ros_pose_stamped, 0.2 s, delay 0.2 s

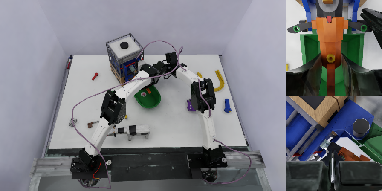R 525 8 123, 29 82 -50, -74 -13 -66, 0. L 432 29 114, 56 33 -76, 50 -87 -1, 36. Camera -169 60 981, 52 -3 -86, -3 -100 2
right_pose: {position: {x: 0.5252, y: 0.0082, z: 0.1232}, orientation: {x: -0.747, y: 0.436, z: 0.093, w: 0.494}}
right_gripper: {position: 0.0000}
left_pose: {position: {x: 0.4320, y: 0.0295, z: 0.1138}, orientation: {x: -0.906, y: -0.239, z: -0.335, w: 0.095}}
left_gripper: {position: 0.0359}

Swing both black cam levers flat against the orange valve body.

right_pose: {position: {x: 0.5149, y: 0.0039, z: 0.1188}, orientation: {x: -0.745, y: 0.436, z: 0.086, w: 0.498}}
left_pose: {position: {x: 0.4371, y: 0.0334, z: 0.1167}, orientation: {x: -0.903, y: -0.246, z: -0.341, w: 0.089}}
left_gripper: {position: 0.0000}
